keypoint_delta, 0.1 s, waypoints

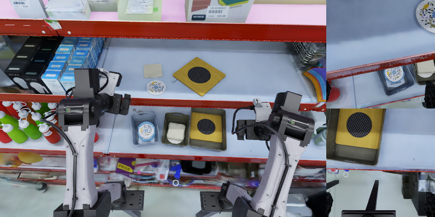R 319 620 322, -1 91 42, 100 2 -2, 94. L -167 542 412, 18 71 68, 97 0 -26, 94. Camera 930, 0 83 56, 100 0 0

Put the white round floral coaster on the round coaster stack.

L565497527485489526480488502
